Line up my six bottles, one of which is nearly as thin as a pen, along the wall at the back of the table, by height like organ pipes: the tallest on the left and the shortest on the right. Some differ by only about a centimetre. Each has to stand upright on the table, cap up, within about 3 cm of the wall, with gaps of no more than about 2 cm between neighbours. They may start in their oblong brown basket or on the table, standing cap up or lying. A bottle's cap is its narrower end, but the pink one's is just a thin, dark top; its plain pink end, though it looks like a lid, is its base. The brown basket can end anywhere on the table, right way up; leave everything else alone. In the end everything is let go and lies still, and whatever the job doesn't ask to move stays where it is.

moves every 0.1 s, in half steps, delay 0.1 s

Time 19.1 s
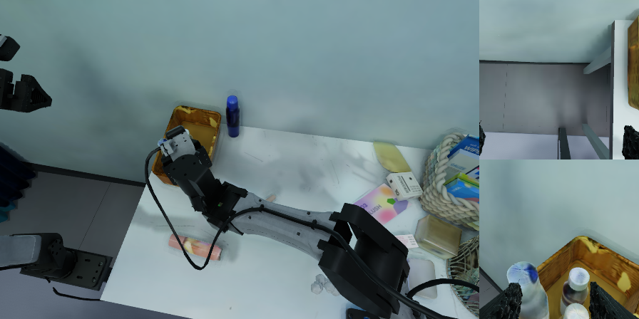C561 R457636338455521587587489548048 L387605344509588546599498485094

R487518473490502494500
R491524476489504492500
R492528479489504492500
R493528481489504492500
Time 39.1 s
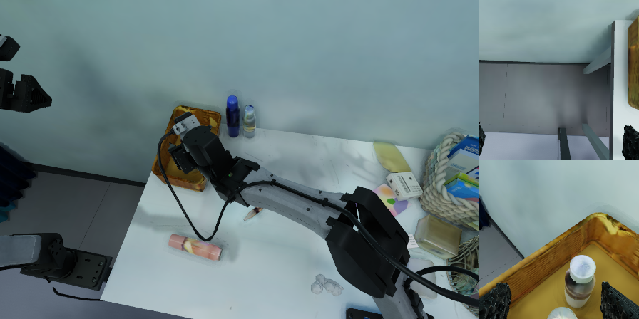C561 R459644345443540572578500563063 L387605344509588546599498485094

R506568508492498488460
R504546505494498492460
R500516500498498496460
R499504498499500498473
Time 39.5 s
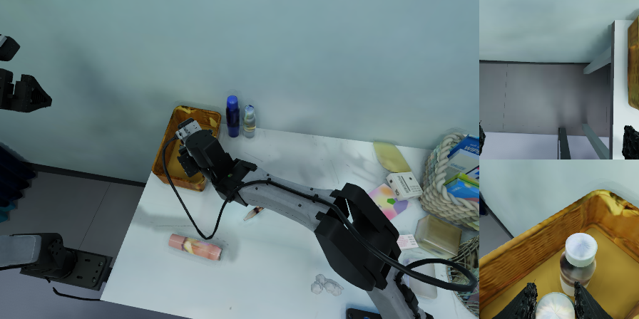C561 R460653347444545570578498563028 L387605344509588546599498485094

R500504500499500498474
R500502500499500498474
R503490496500502500490
R506476493501502502490
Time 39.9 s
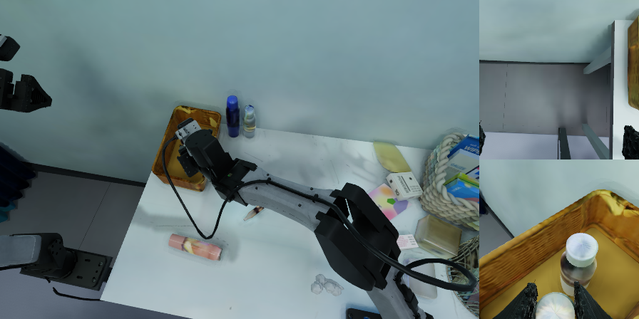C561 R460653347444545569577498563028 L387605344509588546599498485094

R518452500504510509490
R533426509506516517490
R530426508506516517490
R529428506508514516490
R522428505510512515490
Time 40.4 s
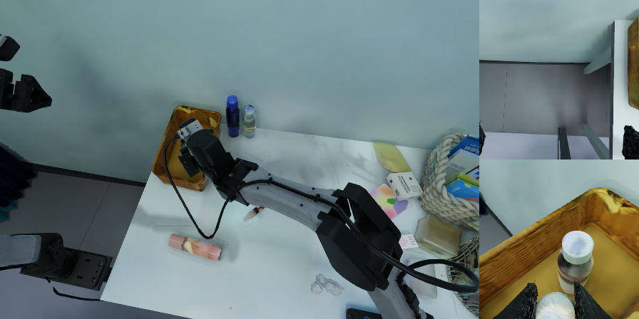C561 R461653347445546570578500562028 L387605344509588546599498485094

R520428504509510514490
R518428505509510514490
R516428506509510514490
R513430505510508513490
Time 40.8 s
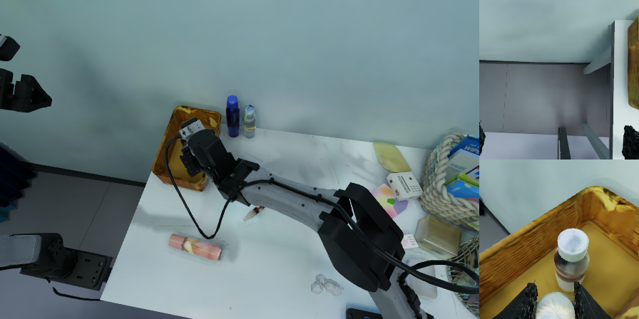C561 R462652347446546571579500561028 L387605344509588546599498485094

R507434506510506513490
R502452504510504511490
R497474504505502506490
hold
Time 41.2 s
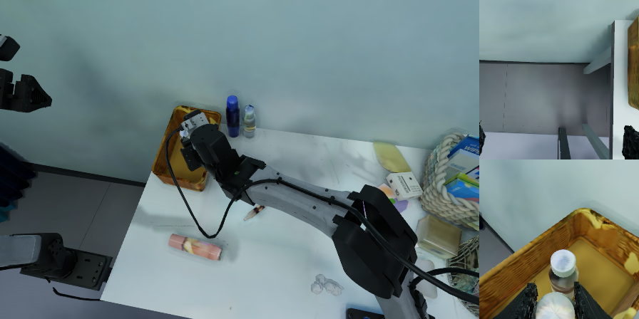C561 R464643347446540574582502558028 L387605344509588546599498485094

R497510499
R497510499
R497510499
R497510499
R497510499
R497510499
R497510499
R497510499
R497510499
R502468499499504503490
R505428502498510505490
R527390510495524509490
R547352515495536513490
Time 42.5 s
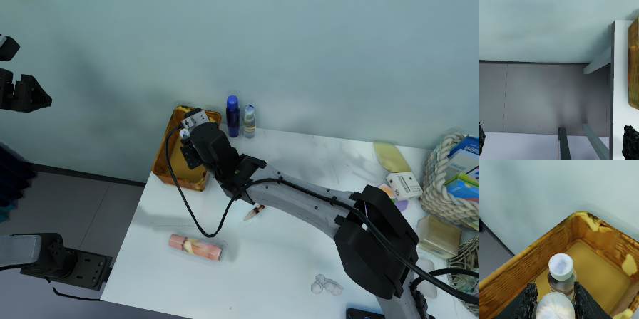C561 R464641348448540575583503556028 L387605344509588546599498485094

R574364516495538509490
R595390513495538504490
R609422515493536499490
R586454514492528497490
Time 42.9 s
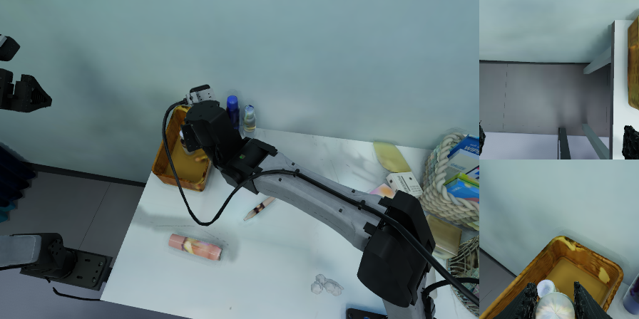C561 R471624351458538582590508542028 L387605344509588546599498485094

R588476514493526494490
R589482511494524492490
R602480509494524492490
R587478505497518493490
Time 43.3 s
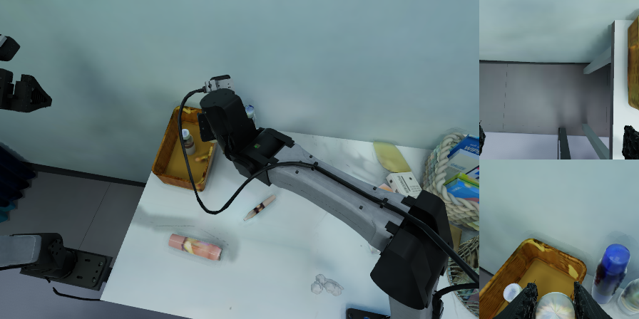C561 R483622354469542585595507531027 L387605344509588546599498485094

R589484506497518493490
R590494508496518491490
R600504510495518489490
R580500506495516489490
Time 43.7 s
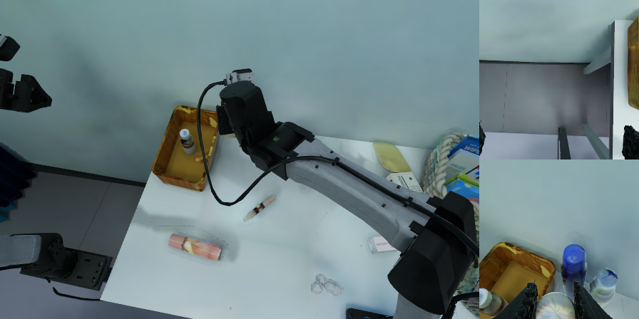C561 R494621357477543587597505523027 L387605344509588546599498485094

R582502510498514490490
R582502510498512490490
R592508512498512487490
R575496513500510491490
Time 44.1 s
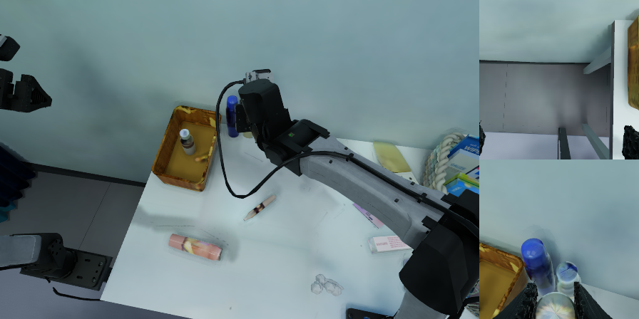C561 R506625360486547587599502515027 L387605344509588546599498485094

R568498517504506494490
R562502519505502496490
R568512523
R554500521
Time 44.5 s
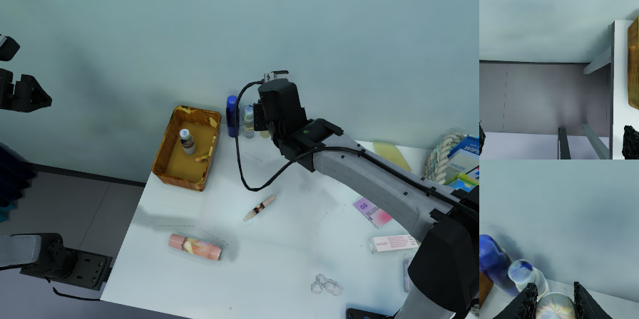C561 R518630364493549587600498509027 L387605344509588546599498485094

R542506522507496501490
R529512524508494503490
R532530531508492503490
R523524525505492502490
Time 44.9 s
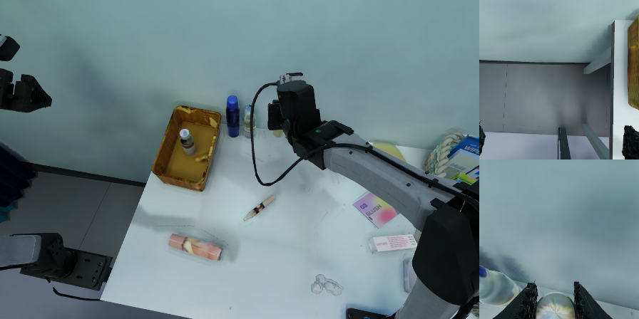C561 R527635368495549587600497507027 L387605344509588546599498485094

R516540525504494500490
R501556522502492499490
R495574518499492498490
R497586517496492497490
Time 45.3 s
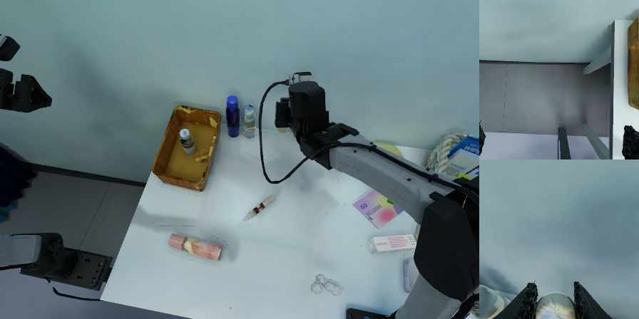C561 R531637372494545589600499507027 L387605344509588546599498485094

R501576517496494497490
R500554513498494496490
R498542510
R496540506
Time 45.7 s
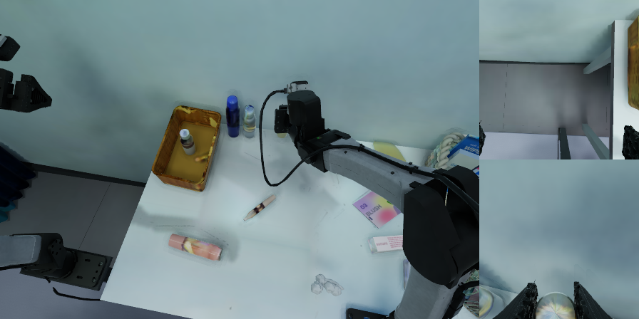C561 R532645374494546589600498508027 L387605344509588546599498485094

R496548506496496497490
R498556505494496496490
R500558504494496496490
R502556504495496498490
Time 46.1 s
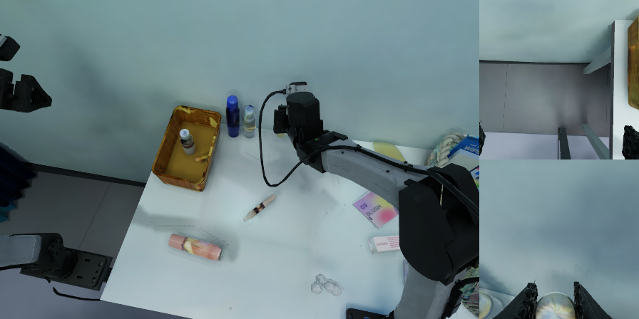C561 R531646375493544589600499508027 L387605344509588546599498485094

R501548502496496497490
R498542501496496497490
R498538501496496497490
R497536499494496496490
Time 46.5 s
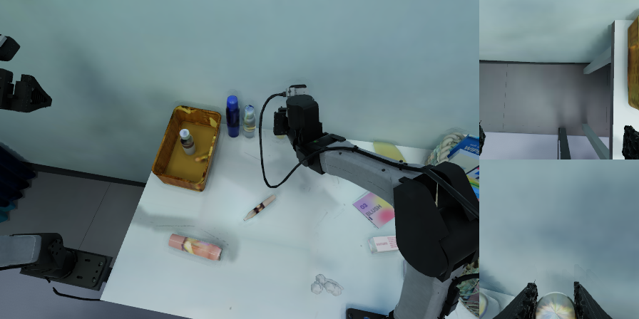C561 R532649375493544589600499508027 L387605344509588546599498485094

R497538499494496496490
R499538498494496496490
R499534498494496496490
R499522498496496497490
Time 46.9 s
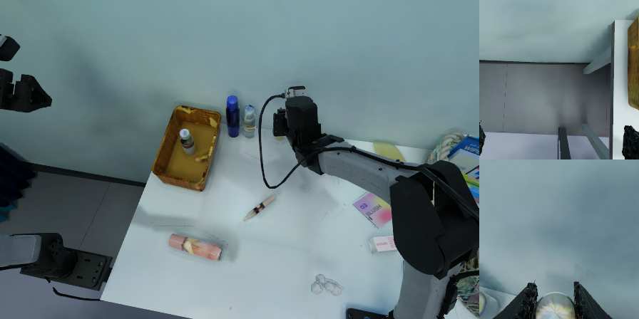C561 R531651375493545589600498509027 L387605344509588546599498485094

R500506500
hold
hold
hold
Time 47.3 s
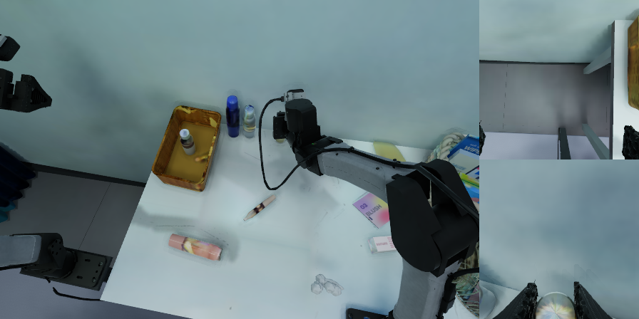C561 R531653375492546588599497510027 L387605344509588546599498485094

hold
hold
R502498499500500500522
R500498500500500500522
R500498500500500500520
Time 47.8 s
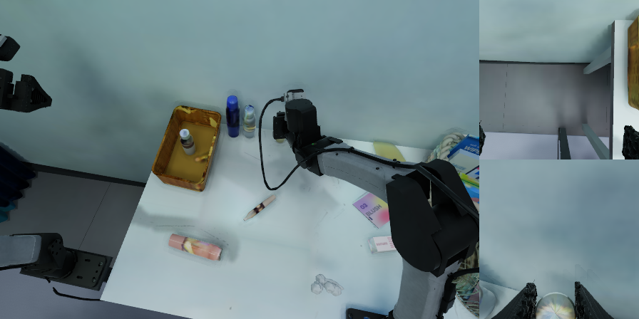C561 R531653375492546588599497510038 L387605344509588546599498485094

hold
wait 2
R496460497500500500500
R492418497503500501500
R477390484504492503500
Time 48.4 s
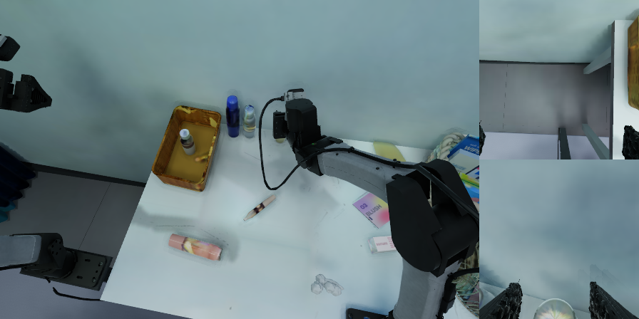C561 R531653375492546588599497510048 L387605344509588546599498485094

R461358474509484505500
R440362462512476506500
R420388452511472504500
R405424445506468504500
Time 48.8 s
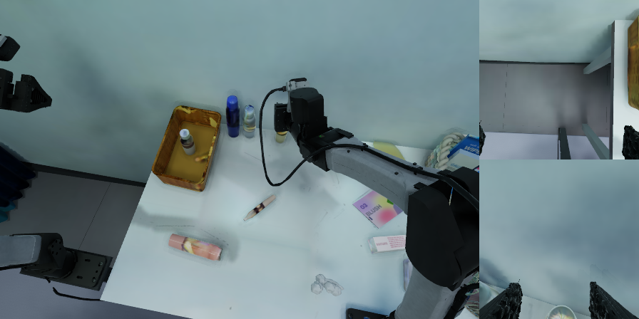C561 R529641373487544589599498515048 L387605344509588546599498485094

R400460443503466501500
R404476446502466499500
R405484445502466499500
R430482456502474499500
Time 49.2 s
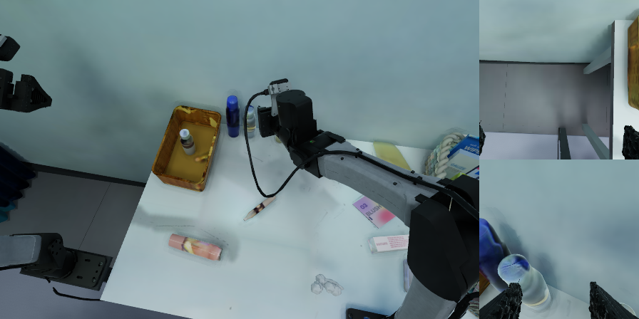C561 R515638367474543586595498530048 L387605344509588546599498485094

R429492458503474501518
R425500463503472501518
R411508460503466501509
R422506466503472501500
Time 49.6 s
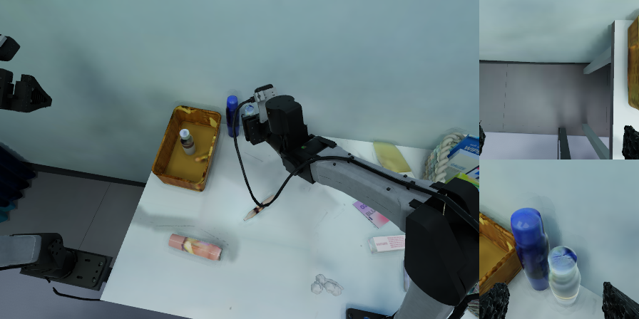C561 R506638362464543583591497541065 L387605344509588546599498485094

R417518470502472499500
R412528473502470499500
R399532473502468499500
R389524471502466499500
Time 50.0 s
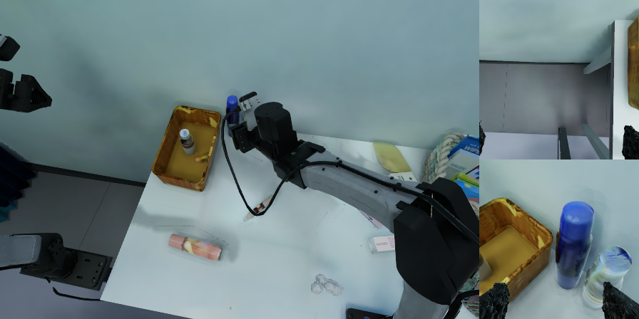C561 R496643358454544577585497552065 L387605344509588546599498485094

R385506472504466503500
R392496474504468505500
R415494480504476505500
R427498481501478502500
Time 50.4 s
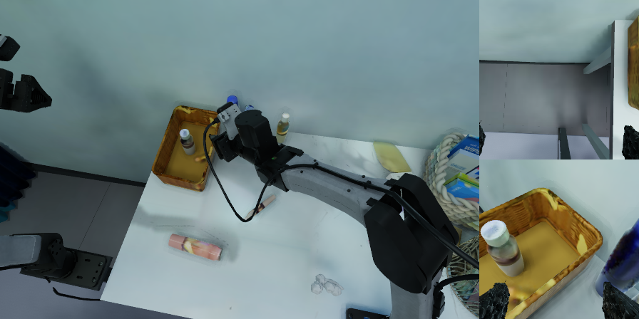C561 R483647354444545569577496564065 L387605344509588546599498485094

R435500484501480502500
R437500483500482500500
R442506481497482499500
R448510478496484497500
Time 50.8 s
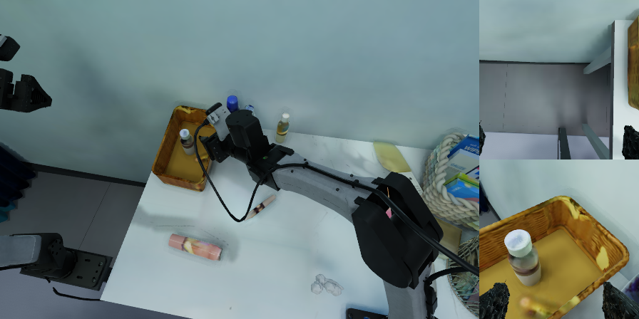C561 R476647354439543566572496569065 L387605344509588546599498485094

R455512479496486497500
R459514479496488495500
R459514479494488496500
R457512480495488498500
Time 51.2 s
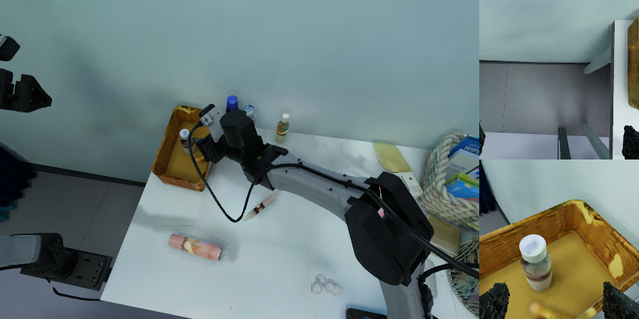C561 R472647353436543563569496572065 L387605344509588546599498485094

R462514480495488498500
R467512482496490497500
R473512484496492495500
R475508485496492497500
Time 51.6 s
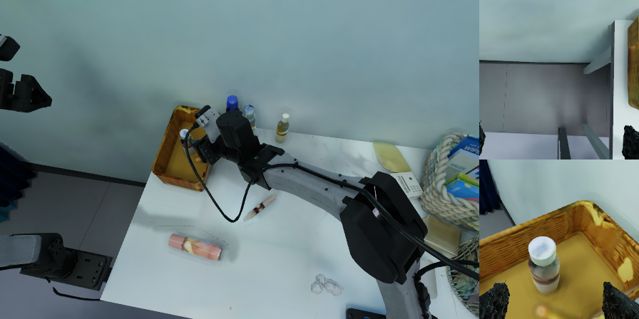C561 R470648352434544562567496574065 L387605344509588546599498485094

R477506484496494497500
R477508484496494497500
R477508484496494497500
R481508487496494497500
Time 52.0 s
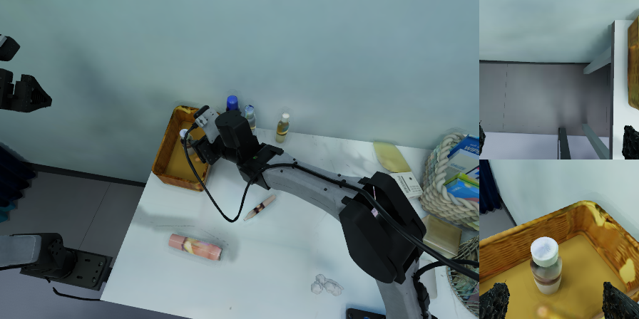C561 R469648352434544561566496575065 L387605344509588546599498485094

R489508492
R498506496
hold
hold
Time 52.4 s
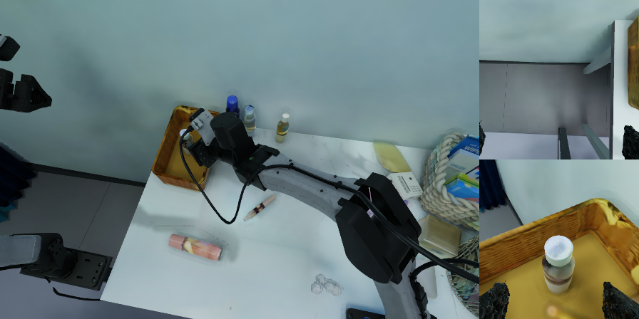C561 R467649350433546558564496576065 L387605344509588546599498485094

hold
R501496502
R501498502
R502496504
R501498502
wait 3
R485512525501502502500
R470524545501504502500
R463532548
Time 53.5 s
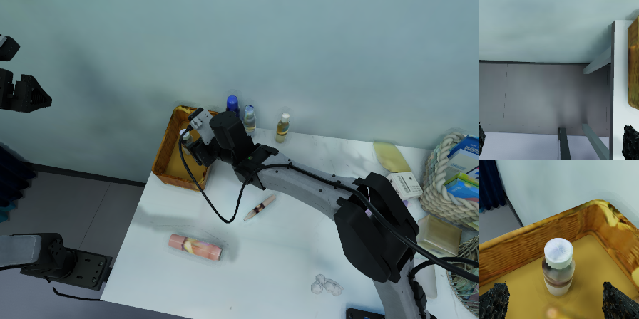C561 R465649352433545559564496577065 L387605344509588546599498485094

R471540536
R478538528494504496500
R480528527
R480524527
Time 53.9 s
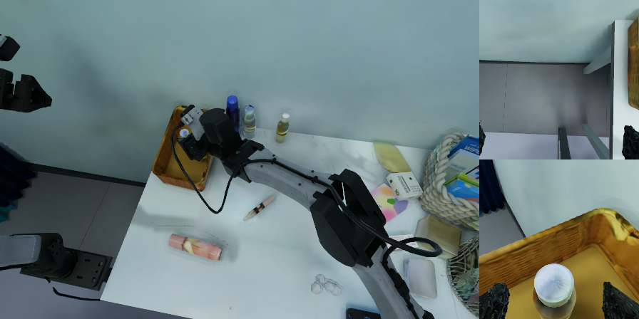C561 R458654358432544559564496577065 L387605344509588546599498485094

R481528525
R490528516496504497500
R499524507496504495500
R504520500496504495500
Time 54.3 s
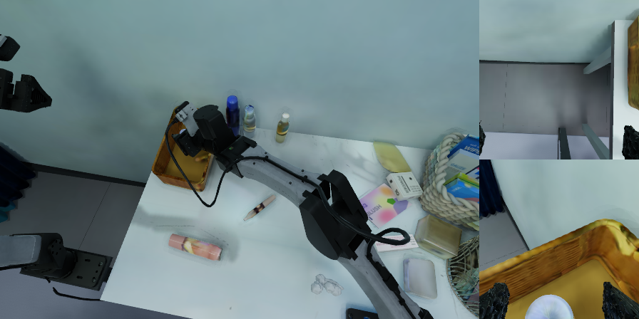C561 R455656362432543559564496577065 L387605344509588546599498485094

R505510502
R504508503
R504508503
R504508503497504499460
